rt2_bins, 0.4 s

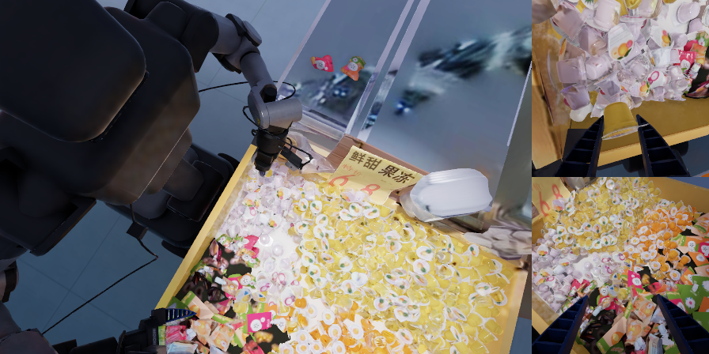R 296 -346 364, 62 45 -65, 58 -81 -1, 86. L 231 153 174, 3 -30 -95, 7 -95 31, 39. Camera 369 -104 1081, -13 25 -96, 89 46 0

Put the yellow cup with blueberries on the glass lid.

0 128 128 128 128 128 128 40 171 163 201 104 83 94 255
